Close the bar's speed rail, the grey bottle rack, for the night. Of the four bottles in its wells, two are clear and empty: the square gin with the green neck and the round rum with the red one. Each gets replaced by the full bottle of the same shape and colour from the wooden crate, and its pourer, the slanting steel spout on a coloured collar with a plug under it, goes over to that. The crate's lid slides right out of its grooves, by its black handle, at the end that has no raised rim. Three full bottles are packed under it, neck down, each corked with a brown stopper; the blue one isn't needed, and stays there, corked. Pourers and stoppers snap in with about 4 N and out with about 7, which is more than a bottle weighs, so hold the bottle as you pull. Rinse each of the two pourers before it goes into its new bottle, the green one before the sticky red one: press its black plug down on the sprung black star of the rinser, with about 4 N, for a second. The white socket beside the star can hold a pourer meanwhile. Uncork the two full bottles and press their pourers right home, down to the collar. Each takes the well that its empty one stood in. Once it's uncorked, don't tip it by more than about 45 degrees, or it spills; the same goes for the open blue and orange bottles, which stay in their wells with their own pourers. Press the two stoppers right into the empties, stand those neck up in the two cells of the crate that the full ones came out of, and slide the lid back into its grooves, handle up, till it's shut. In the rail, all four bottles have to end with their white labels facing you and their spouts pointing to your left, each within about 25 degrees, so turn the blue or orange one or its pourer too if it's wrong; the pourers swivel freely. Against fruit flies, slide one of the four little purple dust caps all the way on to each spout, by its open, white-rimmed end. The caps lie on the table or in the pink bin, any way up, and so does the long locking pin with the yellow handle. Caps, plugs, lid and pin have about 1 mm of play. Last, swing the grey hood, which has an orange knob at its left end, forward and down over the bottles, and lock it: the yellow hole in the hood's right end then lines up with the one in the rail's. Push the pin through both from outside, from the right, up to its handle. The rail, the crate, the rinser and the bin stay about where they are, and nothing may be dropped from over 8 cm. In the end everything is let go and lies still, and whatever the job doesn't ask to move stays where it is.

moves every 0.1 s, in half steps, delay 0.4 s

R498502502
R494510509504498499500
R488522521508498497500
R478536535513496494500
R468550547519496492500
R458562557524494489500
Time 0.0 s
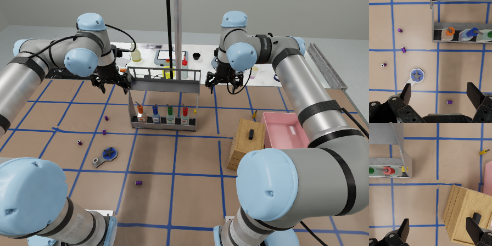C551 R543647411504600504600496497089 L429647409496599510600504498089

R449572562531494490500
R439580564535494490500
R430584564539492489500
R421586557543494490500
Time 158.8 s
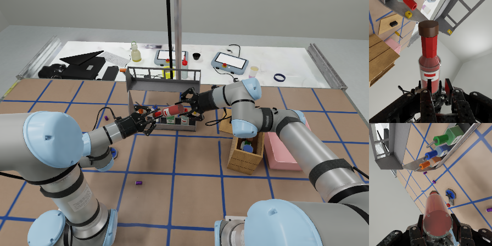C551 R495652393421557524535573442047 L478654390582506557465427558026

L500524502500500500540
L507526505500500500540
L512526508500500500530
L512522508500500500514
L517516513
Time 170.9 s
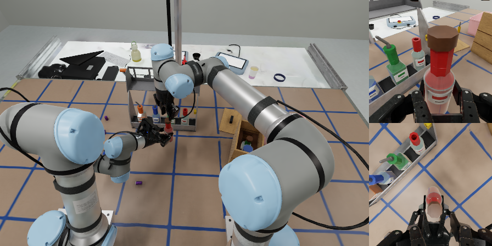C551 R483668396500600500570500429046 L486698397564546561568501427046

R501548506
R501548504
R502540502
R502532500
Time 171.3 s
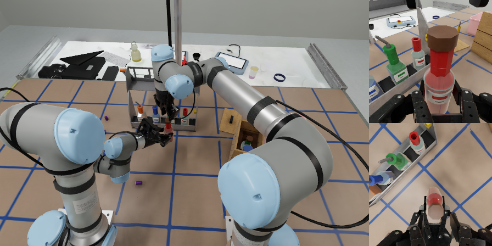C551 R483670396500600500570500429046 L486698397564547561568501427046

R502524500
R502518500
R500512500
R500510500
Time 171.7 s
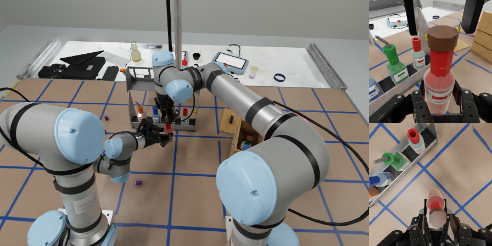C551 R483675397500600500570500428046 L486698397564547561568501427046

R500506500
R500506500500502500460
R500504500500502500460
R502504500500502500460
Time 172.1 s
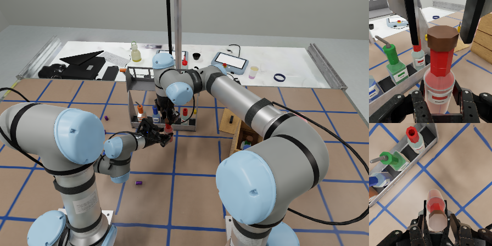C551 R483677397500600500570500428046 L486698397564547561568501427046

hold
R502496500500500500466
R502488500500500500471
R502482500500500500471
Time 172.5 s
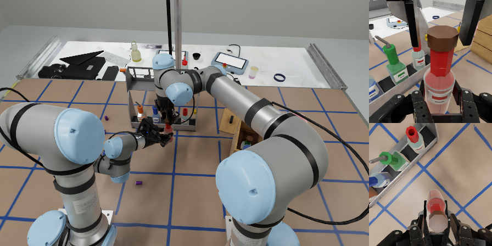C551 R483678397500600500569500428046 L486698397564547561568501427046

R502476500500500500471
R500468500
R500464502
R500458502
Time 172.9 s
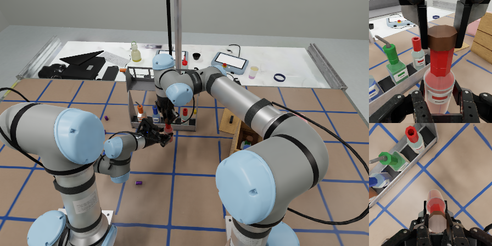C551 R483678397500600500569500428029 L486698397564547561568501427046

R500456502
R500454502
R500452500
R500462500
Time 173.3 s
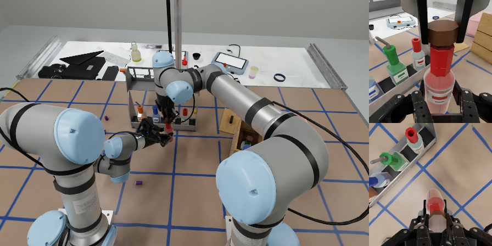C551 R484676396500600499569499428029 L486697397565546561568501427046

R500472500
R500480500
R500486500
R500488500
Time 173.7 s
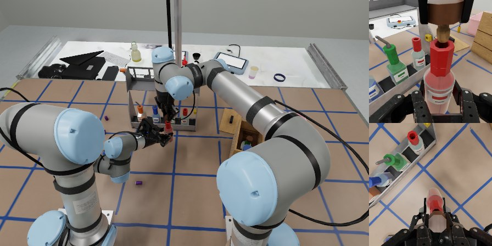C551 R484672397500600499569500428029 L485698397564547561568501427046

R500492500
R500494500
hold
hold
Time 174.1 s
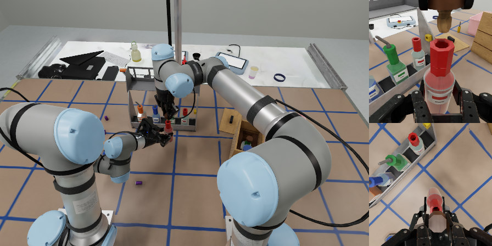C551 R484669397500600499569500428029 L485698397564547561568501427046

hold
hold
hold
R509514525500508500490
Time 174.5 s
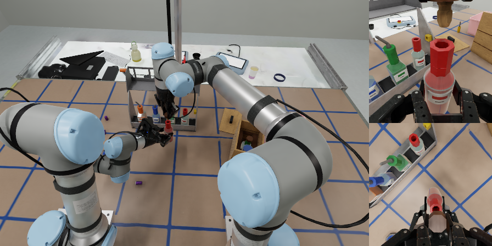C551 R484668397500600500569500428029 L486698397564547561568501427046

R532544584500532500490
R568584658502560500490
R608622722502586500490
R596606690502574500490
R613614693502576500490
R600598654502562500490
R576574612502546500490
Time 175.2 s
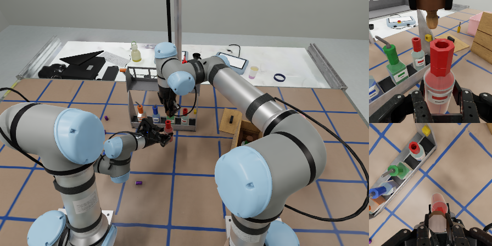C551 R487672405500600500561500421029 L486698397564546561568501427046

R552550572500530500490
R530530539500516500490
R516516519500508500490
R508510511
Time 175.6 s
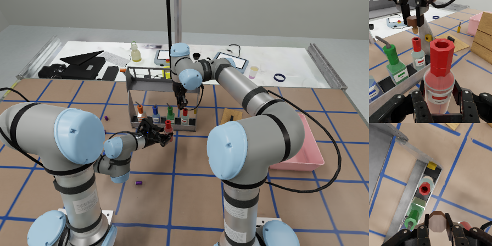C551 R499685428500600501533501406029 L486698397564546561568501427046

R505506505
R503504504
hold
hold
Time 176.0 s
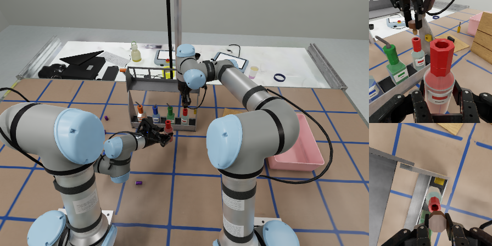C551 R504689434500600502525502403029 L486698397564546561568501427046

hold
hold
hold
R500510498
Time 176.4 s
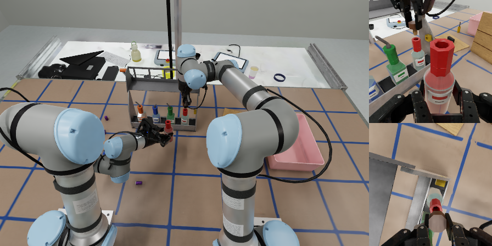C551 R504690435500600502524502403029 L486698397564546561568501427046

R498520498
R498528500
R500534498
R500536498
R500536498
R500536498
R500536498
R500530498
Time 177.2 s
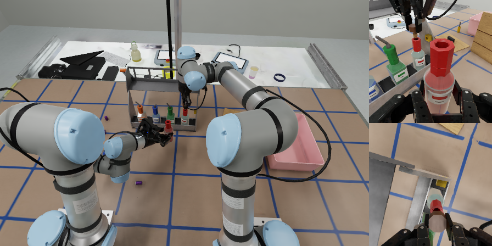C551 R504692435500600502524502403029 L486698397564546561568501427046

R500526498
R500520498
R500516498
R500512498
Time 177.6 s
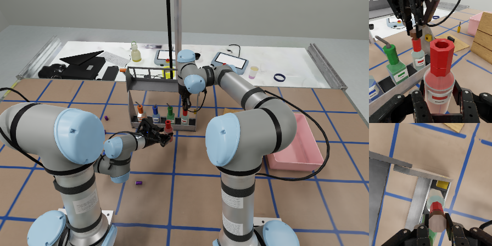C551 R504696435500600502524502403029 L486698397564547561568501427046

R500510498
R501508496
R501508496
R501496496
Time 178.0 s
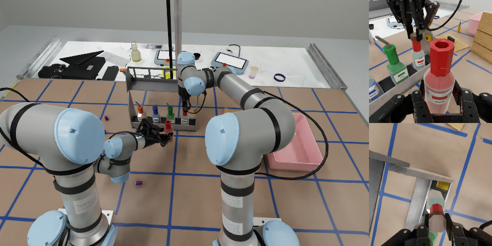C551 R504698435500600502524502403029 L486698397564547561568501427046

R501484496
R501484496
R499472496
R500462500
R500466500
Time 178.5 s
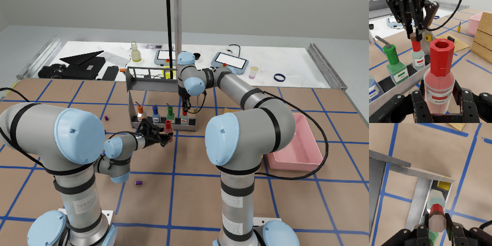C551 R504698435500600502524502403029 L486698397564547561568501427046

R500460500
R500458500
R500464500
R500460500
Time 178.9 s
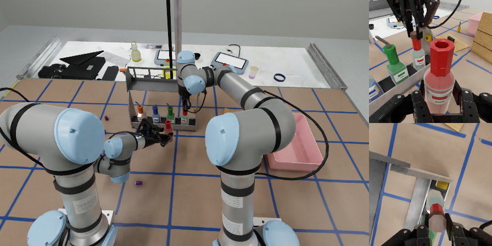C551 R504696435500600501524501403029 L486698397564547561568501427046

R500456498
R500464498
R500460498
R500458498
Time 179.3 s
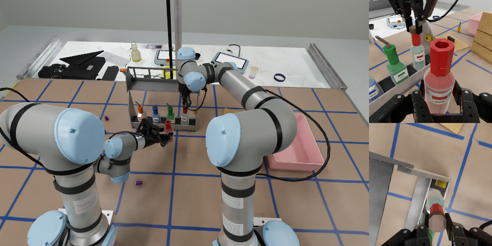C551 R504692435500600501524501403029 L486698397564547561568501427046

R500464498
R501462494
R504460489
R504466491
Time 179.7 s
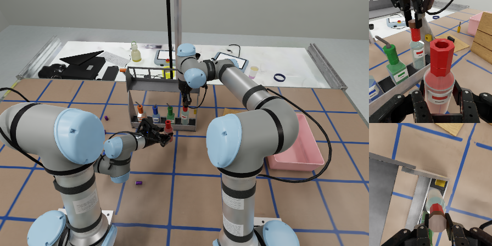C551 R504689435500600501524501403029 L486698397564547561568501427046

R508464486
R511464482
R509470484
R512468479
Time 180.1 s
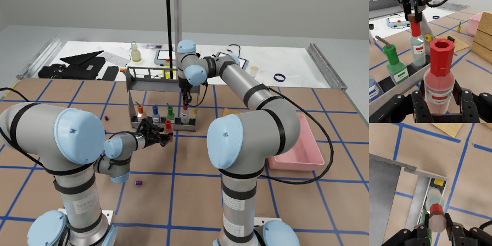C551 R505685434500600501524501403029 L486698397564547561568501427046

R514468477
R511474482
R512472479
R514470477
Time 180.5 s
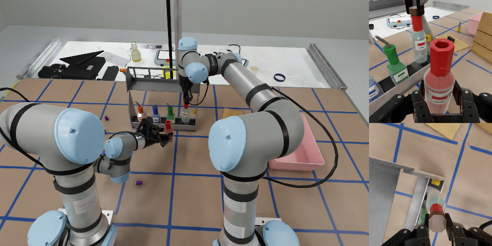C551 R505681433500600502524502403029 L486698397564547561568501427046

R516466475
R517464470
R514470477
R514470475
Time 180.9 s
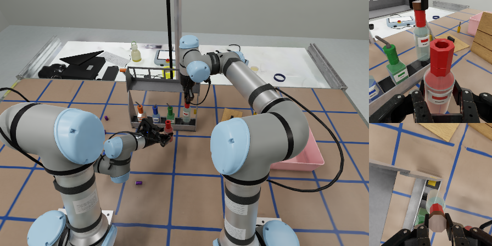C551 R507678431500600502524502403029 L486698397564547561568501427046

R516468475
R512474479
R512472479
R514470477
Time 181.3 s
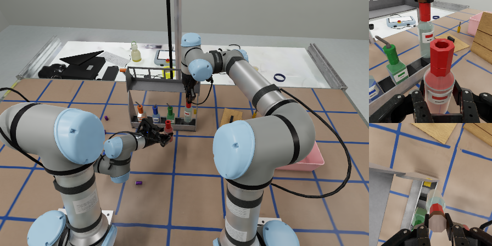C551 R508674428500600502524502403029 L486698397564547561568501427046

R511476482
R508482486
R504488491
R503492493
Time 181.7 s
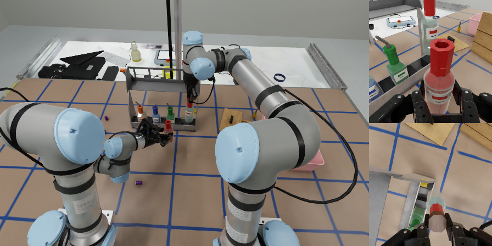C551 R510671426500600502524502403029 L486698397564547561568501427046

R501496496
hold
hold
hold
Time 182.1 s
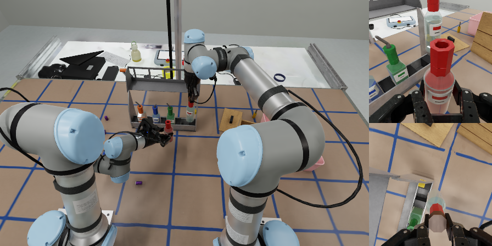C551 R511669424500600502524502403029 L486698397564547561568501427046

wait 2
R507498503500502500490
R523494502500512500490
R547484501500528500490
R579474500500546500490
R611464496500566500490
R639454491500582500490
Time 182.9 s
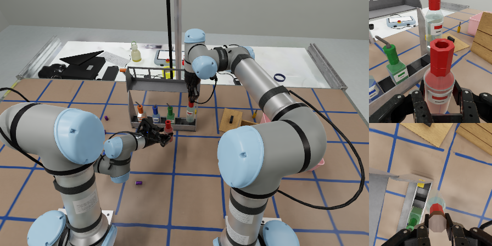C551 R511668423500600502524502403029 L486698397564547561568501427046

R664448484498598500490
R680442475498610500490
R693438464498622500490
R699438453498628500490
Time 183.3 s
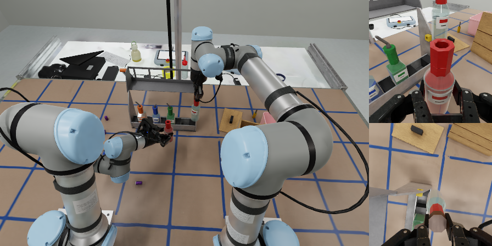C551 R518666424500600502511502401029 L486698397564547561568501427046

R699438441500632500490
R693440432500634498490
R683442423500632498490
R668448420500626498490
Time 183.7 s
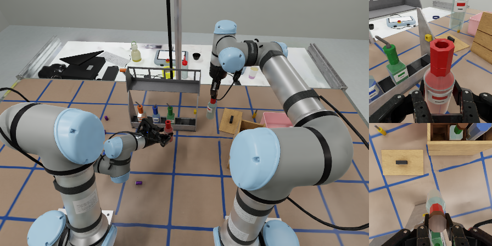C551 R541659421501600501464501407029 L486698397564547561568501427046

R652452419500618498490
R632458423500606500490
R609466429500592500490
R586472439500576500490
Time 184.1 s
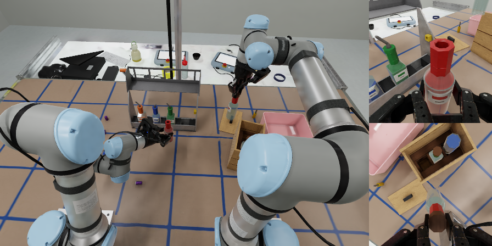C551 R564651414501600500420501440029 L486698397564547561568501427046

R561482454500556500490
R539488470500536500490
R521494482500520500490
R510496490498510500490
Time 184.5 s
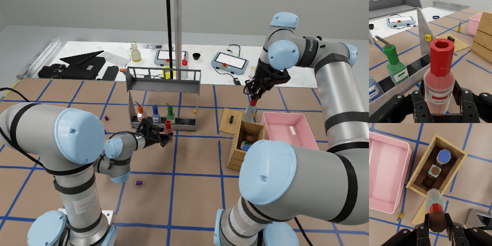C551 R580647406502600499403502477029 L486698397564547561568501427046

R505498495
hold
hold
hold
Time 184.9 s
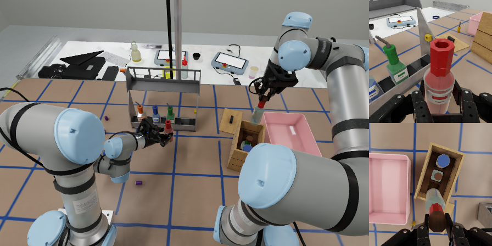C551 R587644400502600499400502500029 L486698397564547561568501427046

hold
hold
hold
hold
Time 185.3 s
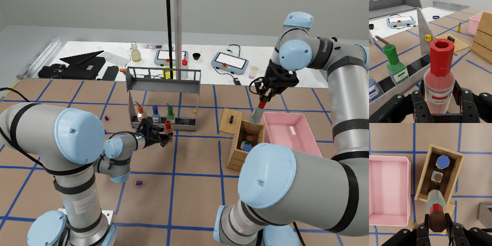C551 R587644400502600499400502501029 L486698397564547561568501427046

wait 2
L501502506498498500490
L504508520496492501490
L508516541494484503490
L512524565491474506490
L518532588489464506490
L526534605489454508490
L536532615491446508490
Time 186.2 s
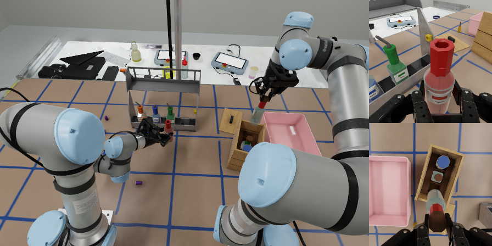C551 R587644400502600498400502501029 L486698398564547561569500428046

L544526616493440507490
L553518612497436505490
L559506601500436502490
L565494586506436501490
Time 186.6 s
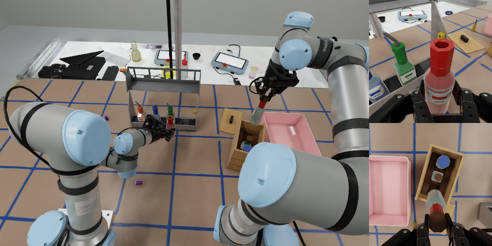C551 R587644400502600498400502501029 L488701407554551567578500438046

L566484569510438498490
L566478551512442498490
L561474533513450495490
L553474521513458495490
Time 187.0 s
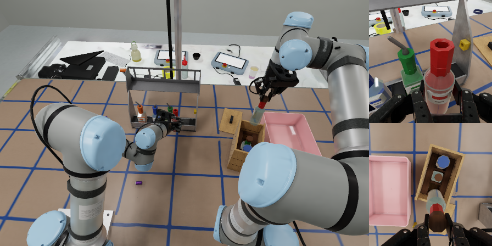C551 R587644400502600498400502501029 L493704421534554577592501460046

L539478511511470496490
L525486505508480499490
L515492503504488499490
L508496501502494500490
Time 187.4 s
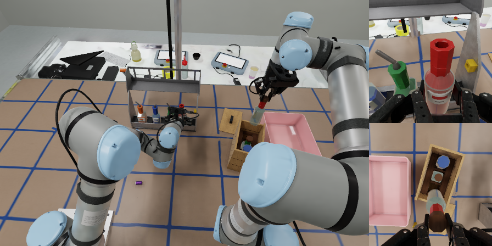C551 R587644400502600498400502501029 L501701428514550586599501483046

hold
hold
hold
hold
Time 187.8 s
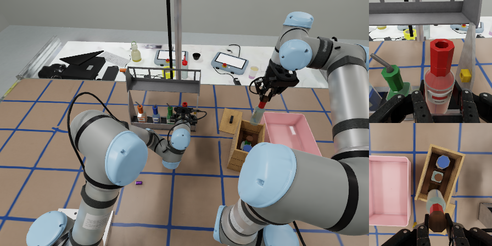C551 R587644400502600498400502501029 L505699429506546588600500493046

hold
hold
hold
R500512500 L499506508
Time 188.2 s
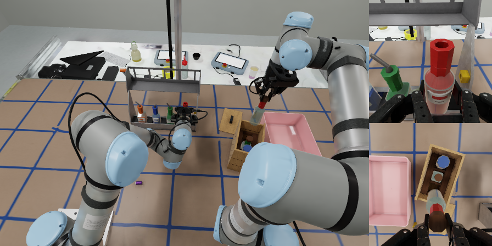C551 R587644400502600498400502501029 L505699429505546589600500494046

R500524500 L501512516
R500530500 L499514518
R500538502 L500518524
R500542502 L500520524
R500540502 L500518524
R500542502 L500522524
R500544502 L500522524
R502540502 L500522520
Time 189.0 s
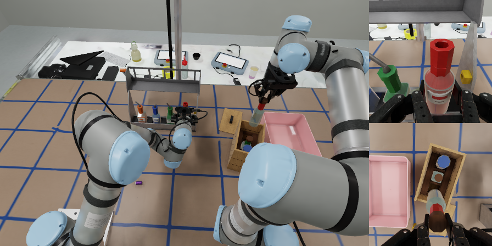C551 R587647400502600498400502501029 L505701431505546588600500494046

R502544500 L501526514
R500544500 L500528510
R500542500 L499528506
R500544500 L499530504
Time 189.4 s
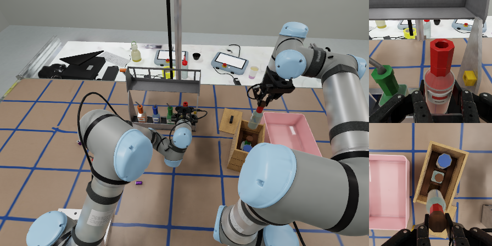C551 R587652400502600498400502501029 L506704434505546588600500494046

R502544500 L498532502
R502542500 L500530502
R502544502 L500532500
R502546502 L500532500
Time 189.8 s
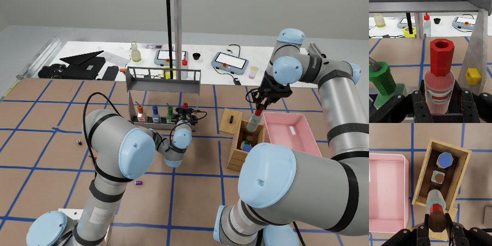C551 R587657400502600498400502501029 L506707435505546588600500494046

R502544502 L500530500
R502546502 L500530500
R502548500 L500532502
R502544500 L500530502
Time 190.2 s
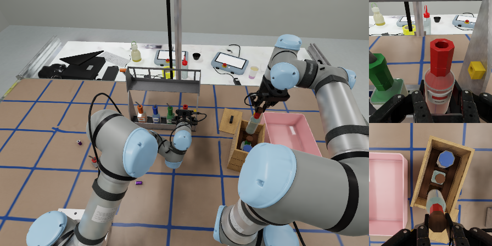C551 R587662400502600499400502501029 L506711435505546588600500494046

R500546500 L498524502
R500548500 L498518500
R500544502 L498512500
R500546502 L498508500
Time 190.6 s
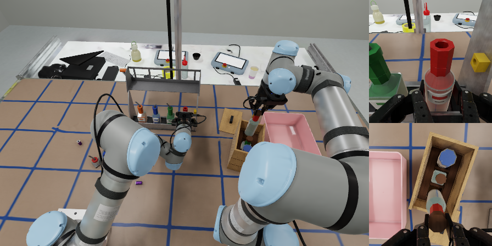C551 R587667400502600499400502501029 L506714435505546588600500494046

R500548502 L500506500
R500544500 L500504500
R500546500 L500504502
R500548500
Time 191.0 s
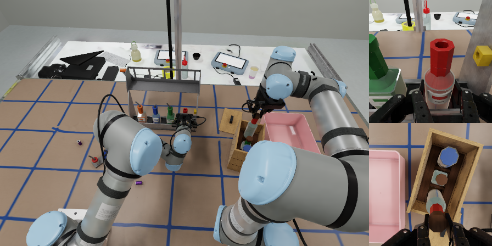C551 R587672400502600499400502501029 L506717435505546588600500494046

R500544500
R500546500
R500546500
R500544500
